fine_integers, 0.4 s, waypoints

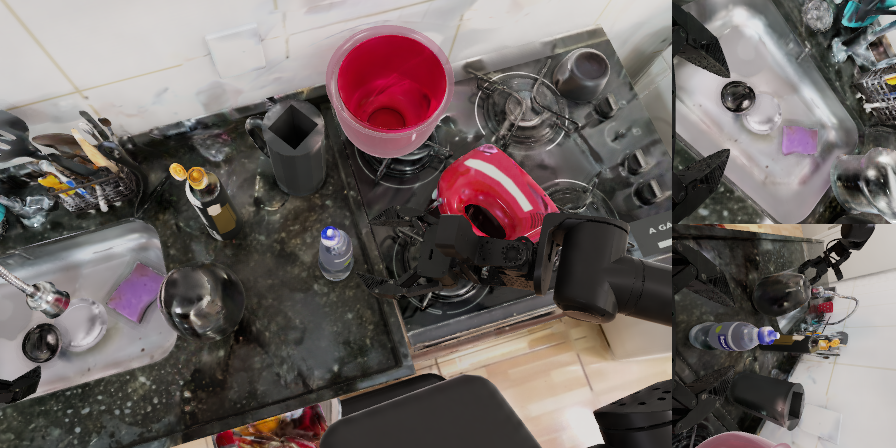R 369 -55 296, 46 75 -46, 85 -52 0, 82. L 391 559 137, 34 -29 -90, -67 -74 -1, 95. Camera 156 45 1170, 28 -8 -95, -28 -96 0
36863,-5547,29601,-20303,-11324,-12291,8192,39127,55855,13685,27243,-10458,6470,9460

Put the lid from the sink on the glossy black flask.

36864,-5551,29597,-20294,-11332,-12294,8162,41936,58074,3543,29462,-6202,5896,9460
